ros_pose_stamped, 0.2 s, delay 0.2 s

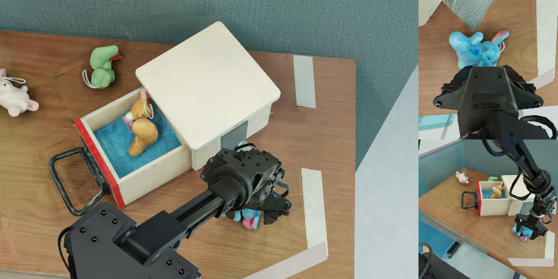R 293 -155 43, 0 -1 -100, -4 -100 1, 43. Camera 17 -140 882, 41 6 -91, 15 -99 0
pose: {position: {x: 0.2933, y: -0.1549, z: 0.0427}, orientation: {x: 1.000, y: -0.019, z: 0.000, w: 0.006}}
gripper: {position: 0.0432}

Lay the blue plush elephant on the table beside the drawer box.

pose: {position: {x: 0.2902, y: -0.1531, z: 0.0865}, orientation: {x: 1.000, y: -0.019, z: -0.002, w: 0.005}}
gripper: {position: 0.0560}
